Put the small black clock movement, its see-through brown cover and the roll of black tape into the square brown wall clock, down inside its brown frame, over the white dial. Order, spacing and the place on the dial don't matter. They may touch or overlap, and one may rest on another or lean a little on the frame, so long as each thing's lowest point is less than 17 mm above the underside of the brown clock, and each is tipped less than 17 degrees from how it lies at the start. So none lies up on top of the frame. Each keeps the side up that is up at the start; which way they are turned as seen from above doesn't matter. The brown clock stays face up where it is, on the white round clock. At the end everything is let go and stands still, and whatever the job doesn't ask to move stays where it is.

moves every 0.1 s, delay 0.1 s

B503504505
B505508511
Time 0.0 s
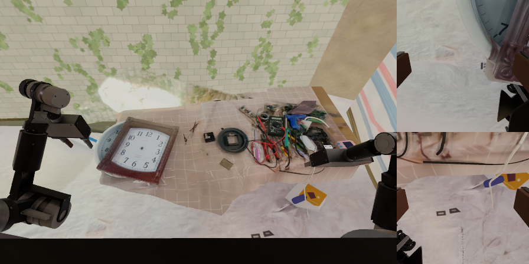C554 R617668334501596529600498502075e631657257 L381667353498600499600502497074e372645289 E500554

B507513516
B509516517
B510517520
B511517521
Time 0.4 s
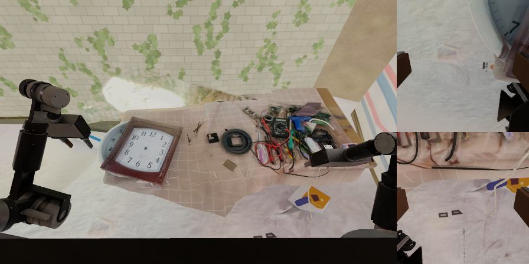C553 R617666334501596529600498501075e632655257 L381665353498600499600502497074e373643290 E500554

B511517521
B511517522
B511517522
B511517522
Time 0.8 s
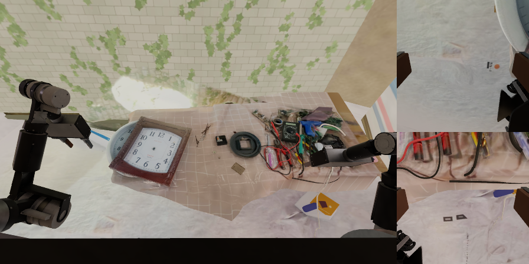C553 R620667334502596529600498500075e634656257 L384665356498600499600502496074e375643293 E500554

B511517522
B511517522
B511517521
B511517522
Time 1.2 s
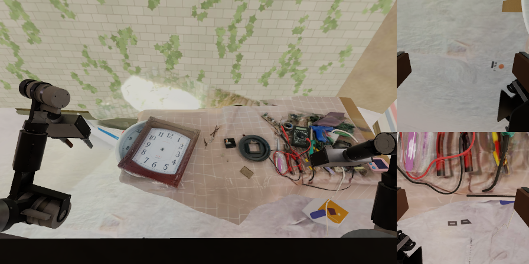C553 R613666336501596529600498501075e628656259 L377665356498600499600502497074e369643293 E500554

B511517522
B511517522
B511517522
B510517521
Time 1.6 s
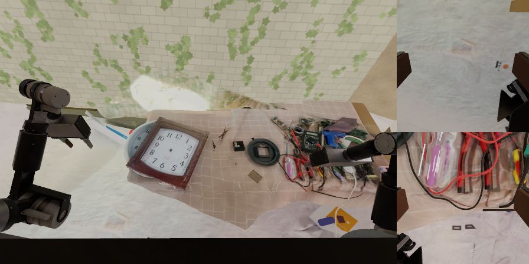C553 R617666336501596529600498502075e632655259 L381665355498600499600502498074e373643291 E500554

B510516521
B510516521
B511516522
B511517522
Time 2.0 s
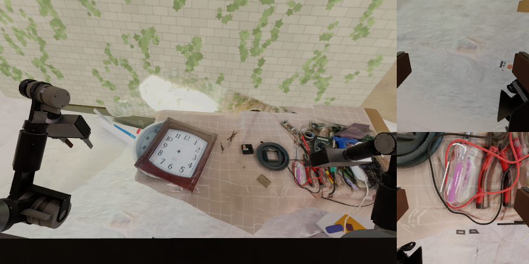C553 R616670335501596529600498502075e631659258 L380668354498600499600502497074e372646290 E500554

B511517522
B511517522
B511517522
B511517521
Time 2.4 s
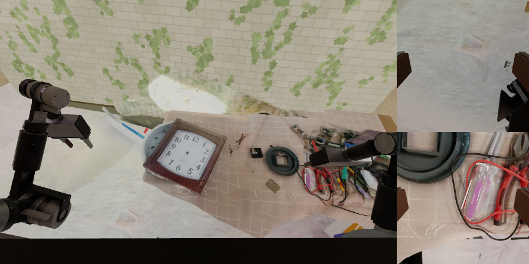C554 R613668332502596529600498501075e628657255 L378667353498600499600502497074e369645289 E500554

B511517522
B511517522
B511516522
B511516522
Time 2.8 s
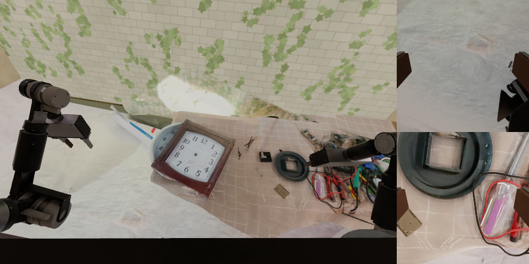C554 R614673333501596529600498502075e630662256 L378672350498600499600502498074e371649286 E500554

B511516521
B510516521
B510517521
B511517522
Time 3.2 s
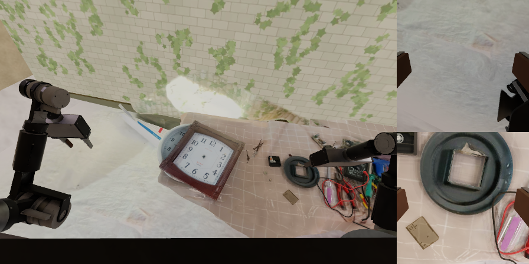C553 R612665337501596529600498502075e628654260 L376664354498600499600502498074e369641291 E500554

B511517522
B511517522
B511516522
B511516522
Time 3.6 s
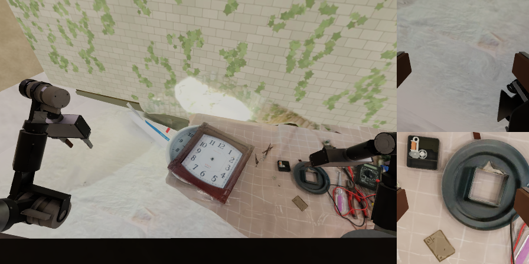C553 R614669336501596529600498502075e630658259 L378667354498600499600502498074e371645291 E500554

B511516522
B508512516
B506508510
B504504506
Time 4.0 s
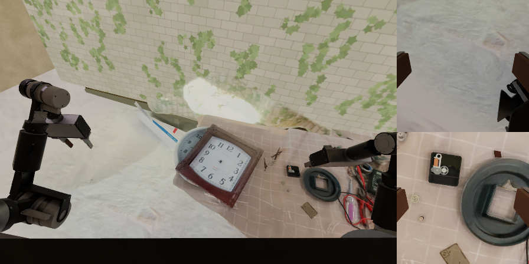C553 R616667338501596529600498501075e631656260 L380665358498600499600502497074e372643294 E500554

hold
hold
hold
hold
R500507486497495499477
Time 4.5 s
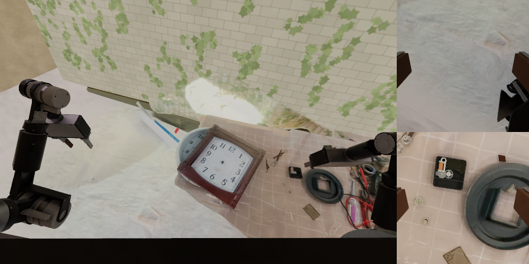C553 R620664334502596529600498500075e635653256 L384663356498600499600502496074e376641292 E500554

R499515472494489499477
R499523459491484498492
R499528448489481497500
R500531448488480498500
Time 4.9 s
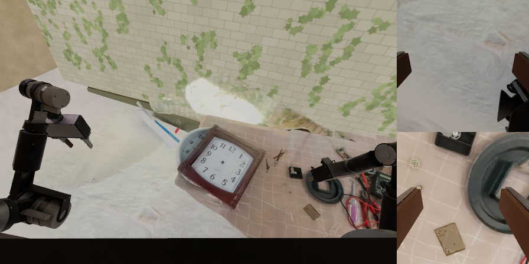C553 R619672320499598519598497520054e639654247 L384663356498600499600502496074e376641292 E500554

R500535449487480498500
R500531460490484497500
R500526470493487498500e517494478
R500514485496493499500e512495490
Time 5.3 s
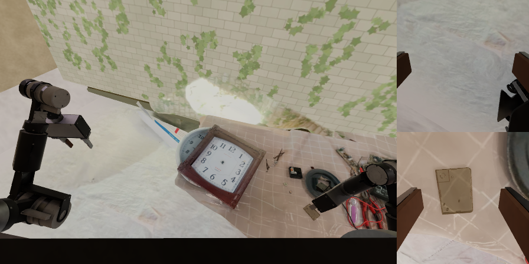C553 R619685301499600502589499546053e646653233 L384663356498600499600502496074e376641292 E500554

R501503496
hold
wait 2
R501511500
R501523500500500501500
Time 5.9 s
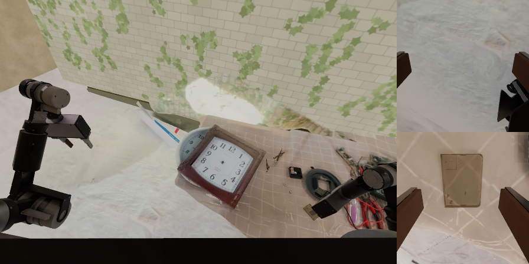C553 R616691302500600500586500550053e646654233 L381665358498600499600502497074e372643294 E500554

R501521499
R500515498
R500510499
R500507499
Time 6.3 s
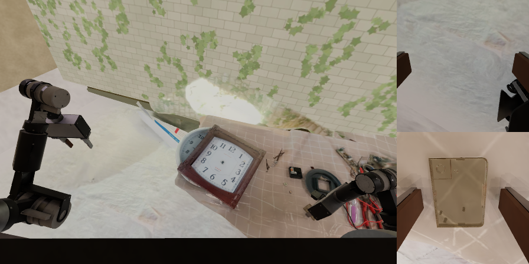C553 R616699302499600500586500550053e646654229 L381665358498600499600502497074e372643294 E500554

R500503500500499500495
R500501500500499500495
R500500500500500500492
R500500500500500500492
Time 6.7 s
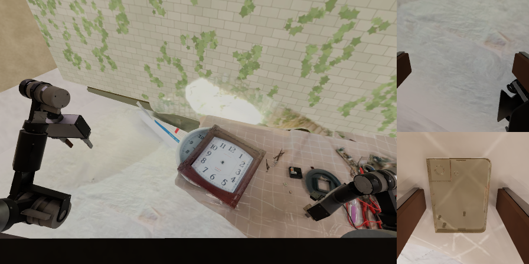C553 R616700302499600500586500551047e646654228 L381665358498600499600502497074e372643294 E500554

R500500500500500500492
R500500500500500500492
R500500500500500500492
R500500500500500500492
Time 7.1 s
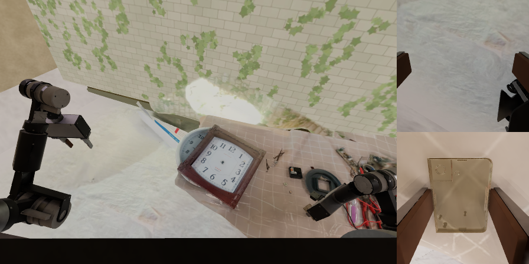C553 R616700302499600500586500551037e646654228 L381665358498600499600502497074e372643294 E500554

R500500500500500500492
R500500500500500500495
R500500500500500500495
R500500500500500500506
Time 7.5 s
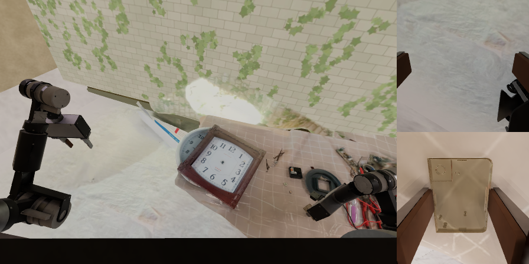C553 R616700302499600500586500551037e646654228 L381665358498600499600502497074e372643294 E500554

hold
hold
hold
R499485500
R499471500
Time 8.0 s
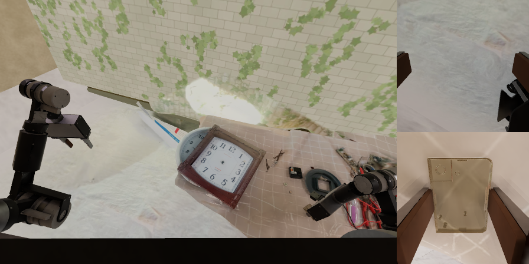C553 R616699301499600500586501551037e645654230 L381665358498600499600502497074e372643295 E500554

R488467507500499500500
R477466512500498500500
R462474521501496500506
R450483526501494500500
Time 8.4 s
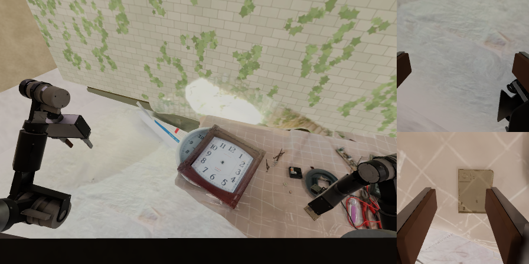C553 R608685305500600499585501553033e642655241 L381665358498600499600502497074e372643295 E500554

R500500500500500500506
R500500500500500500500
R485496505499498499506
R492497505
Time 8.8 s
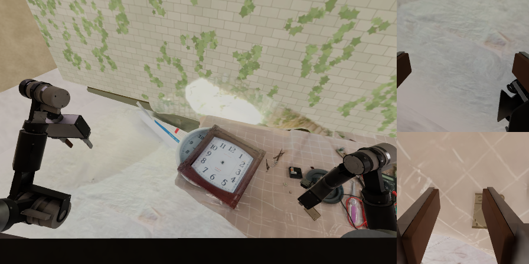C553 R601683308500600499583500556029e636657250 L381665358498600499600502497074e372643294 E500554

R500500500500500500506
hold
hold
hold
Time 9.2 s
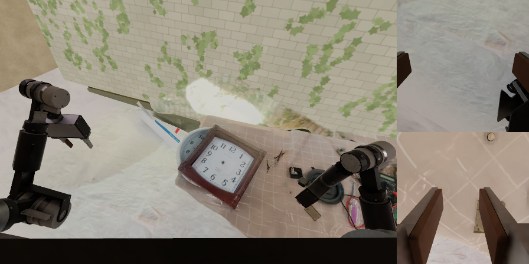C553 R603680305500600499583500556025e638655248 L384663356498600499600502496074e376641292 E500554

hold
R509504496500501500527
R517509493501502500527
R526513488501503500507
R533515484500503500500
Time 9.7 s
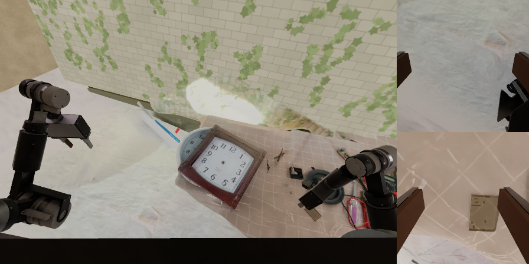C553 R608683303500600500584500554051e642654242 L384663356498600499600502496074e376641292 E500554

R528513486499502500500
R522511489500502500500
R512505494
R503501497
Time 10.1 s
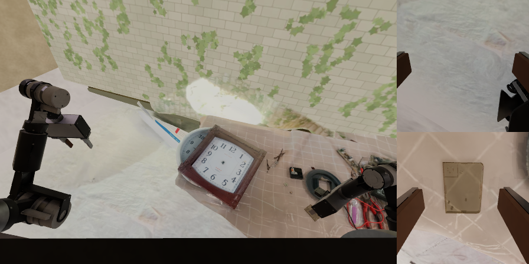C553 R619688298500600501586500551051e649651230 L384663356498600499600502496074e376641293 E500554

hold
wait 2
R500511499
R501523499499500500500
R501520498
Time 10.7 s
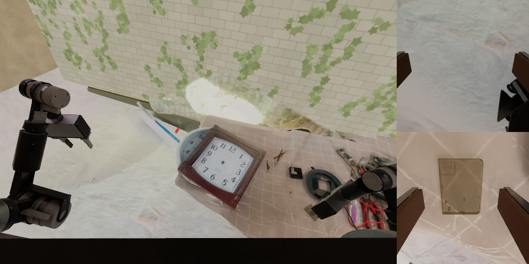C553 R620691298500600501586500551051e649651228 L384663356498600499600502496074e376641292 E500554

R500515498
R500511499
R500507499
R500503500500500500495
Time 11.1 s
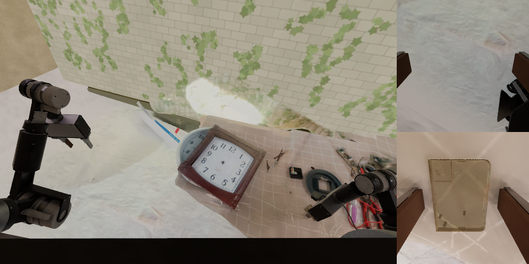C553 R620697298500600500586500551051e649651225 L384663356498600499600502496074e376641293 E500554

R500500500500500500495
R500500500500500500492
R500500500500500500492
R500500499500500500492
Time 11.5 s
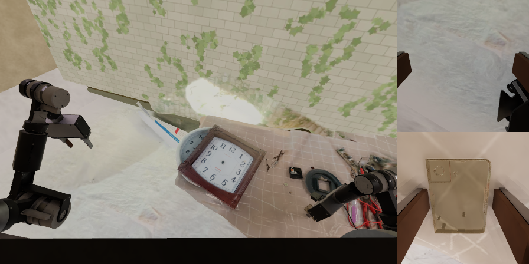C553 R617700301500600500586500551043e646653228 L381665358498600499600502497074e372643294 E500554

R500500500500500500492
R500500500500500500492
R500500500500500500492
R500500500500500500495
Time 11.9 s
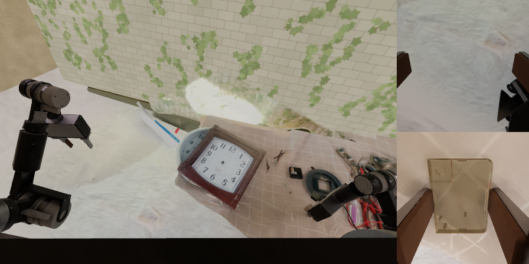C553 R617700301500600500586500551037e646653228 L381665358498600499600502497074e372643294 E500554

R500500500500500500495
R500500500500500500506
hold
hold
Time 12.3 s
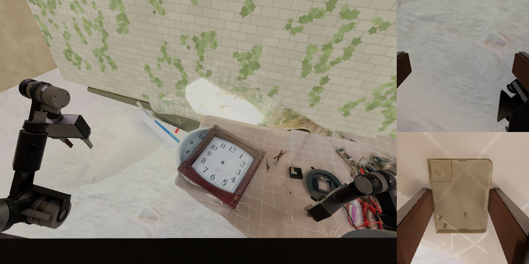C553 R617700301500600500586500551037e646653228 L381665358498600499600502497074e372643294 E500554

hold
R500496500
R500492500
R500491501
R500491501
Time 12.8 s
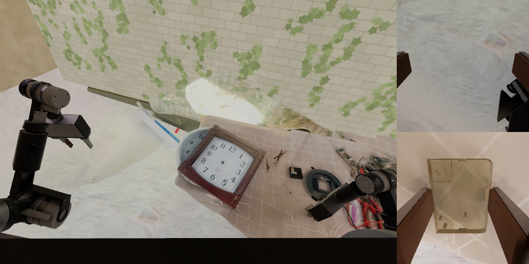C553 R616698301500600500586500551037e646653229 L381665358498600499600502497074e372643294 E500554

R500495500
hold
hold
hold
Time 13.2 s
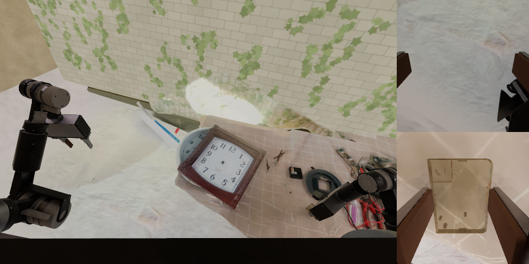C553 R616696301500600500586500551037e646654231 L381665358498600499600502497074e372643295 E500554

R498486501
R496472502
R480472512500498500500
R464475519500496500500
R453480524501494501500
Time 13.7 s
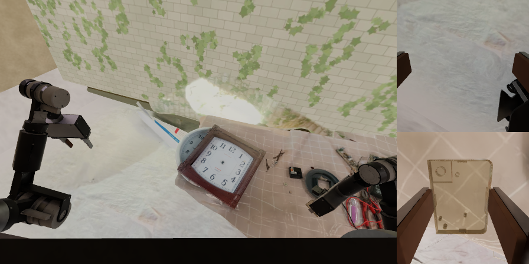C553 R610686304500600498585501553037e642655241 L381665358498600499600502497074e372643294 E500554

R449485526501494501500
R448486526501494500500
R447486526501494500500
R447487526501494500500
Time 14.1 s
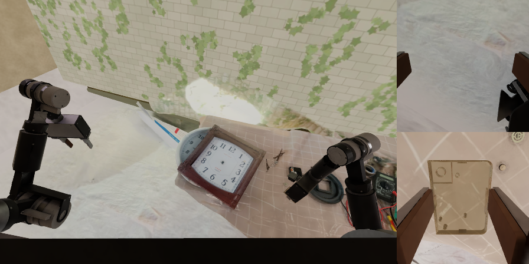C553 R588679314500600499580500560037e626657261 L381665358498600499600502497074e372643294 E500554

R446488527501493501500
R446492526500493501500
R446495525500494500500
R446497525500494500500
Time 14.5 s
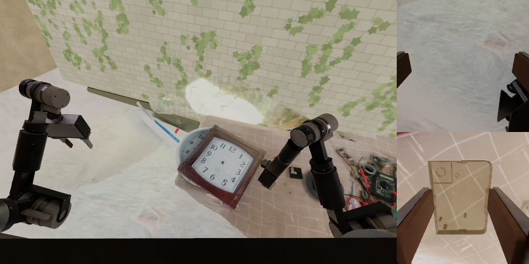C553 R565676326500600500574501568037e609653277 L381665358498600499600502497074e372643294 E500554

R447498525500494500500
R447498524500494500500
R446499525500494500500
R447499525500494500500
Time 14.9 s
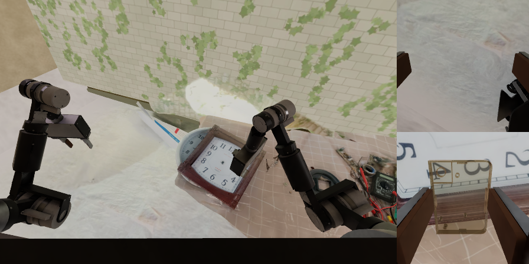C553 R541675337500600499567501574037e592647288 L381665358498600499600502497074e372643294 E500554

R447498524500493500500
R451501522500493500500e471474523
R454504521500494500500e475474521
R474517514
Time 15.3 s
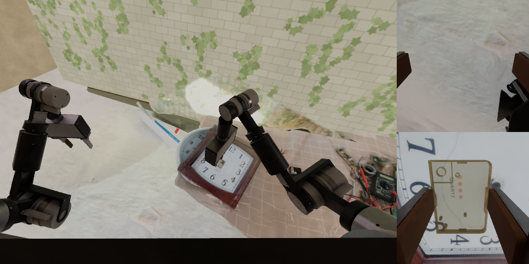C553 R519676348499600499560501580037e578637297 L381665358498600499600502497074e372643294 E500554

R490528504
R497525500
R500519499
R501513500e507502502
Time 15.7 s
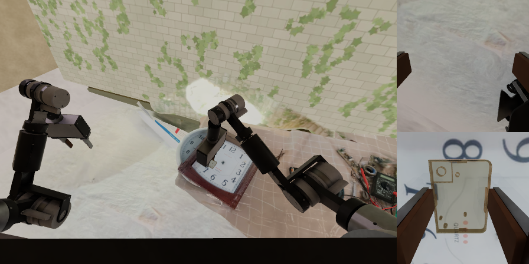C553 R517683347499600500559501581037e578633295 L384663356498600499600502496074e376641292 E500554

R501509500e508500504
R501505500
hold
hold
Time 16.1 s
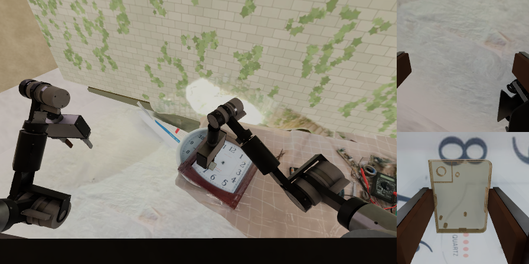C553 R517687347500600499559501581037e579633295 L384663356498600499600502496074e376641292 E500554

hold
R500500500500500500514
R500500500500500500513
hold
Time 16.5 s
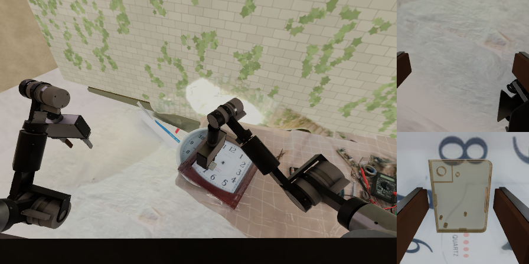C553 R517687347500600499559501581048e579633295 L384663356498600499600502496074e376641292 E500554

hold
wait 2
R500486500
R500472500
R513468501501498500515
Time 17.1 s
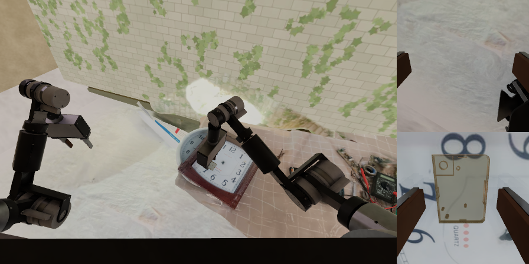C553 R518683347500600499559501581050e580633296 L384663356498600499600502496074e376641292 E500554

R526468500501497500515
R542483499500495500500
R553497498500493500500e548513501
R557501497500493500500e551513498
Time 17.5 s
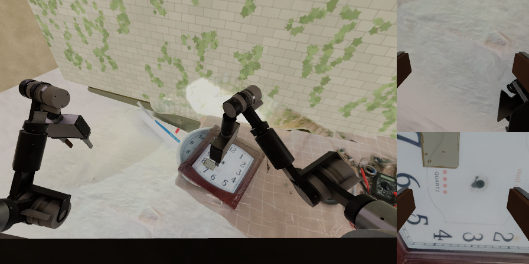C553 R532673346500600499553501585065e590634298 L384663356498600499600502496074e376641292 E500554

R558501497501493500500
R557501497501493500500
R557500497500493500500
R559500497500494500500
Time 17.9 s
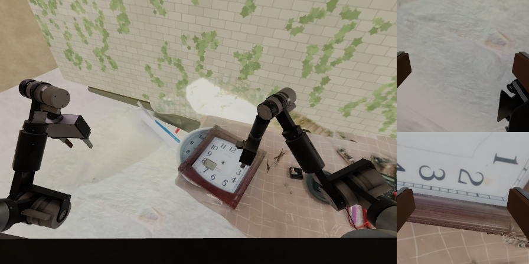C553 R557673344500600500543500590065e612639296 L384663356498600499600502496074e376641292 E500554

R559501498500494499500
R557502497500493499500
R557502497500493500500
R558510497500493500500
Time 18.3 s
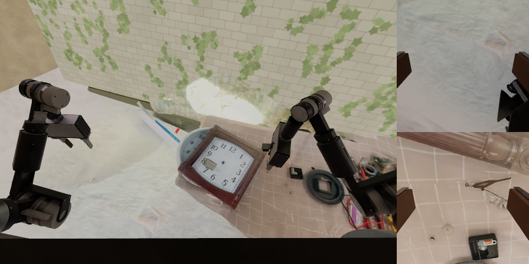C553 R582673342500600500533500594065e633640290 L384663356498600499600502496074e376641292 E500554

R556517496500493500500
R552522496500494499500
R551526496500494499500
R541522496499494500500
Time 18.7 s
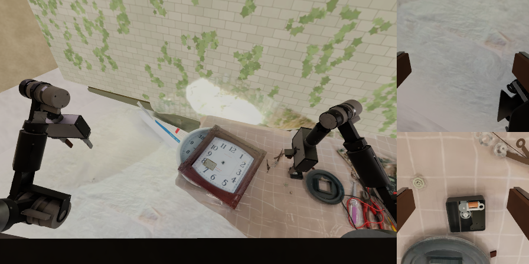C553 R605681341500600501522499598065e651639280 L384663356498600499600502496074e376641293 E500554

R531517497499496500500
R516508498
R504501499
hold
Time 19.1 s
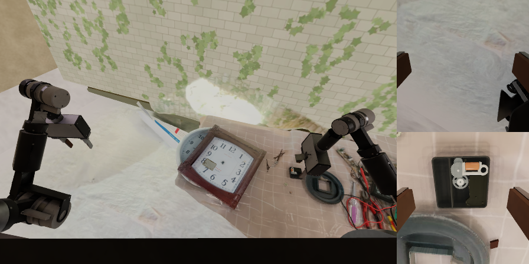C553 R612689343500600500517500599065e657640277 L381665358498600499600502497074e372643294 E500554

hold
R500511500500499500500
R501523500501497500500
R501522499
R501517498
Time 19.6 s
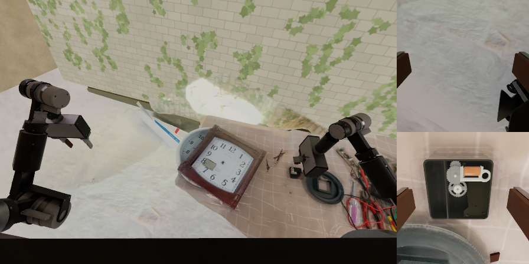C553 R612695344499600501514499599065e657641275 L381665358498600499600502497074e372643294 E500554

R500511499
R500507500
R500504500499500499495
R500501499499500499495
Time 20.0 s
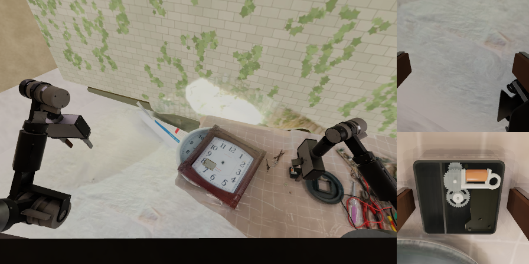C553 R613699343500600500514500599064e656642274 L381665358498600499600502497074e372643294 E500554

R500499501500500500489
R500500501501500500489
R500500500500500500489
R500500499500500500489
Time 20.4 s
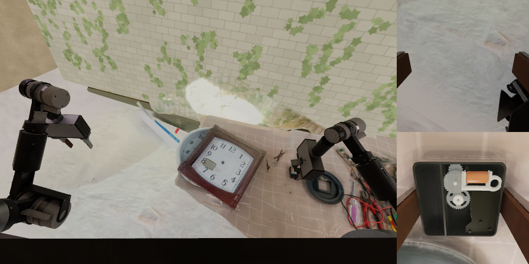C553 R613699343500600500514500599050e656642274 L381665358498600499600502497074e372643294 E500554

R500500501501500500489
R500500500500500500489
R500500500500500500495
R500500500500500500495
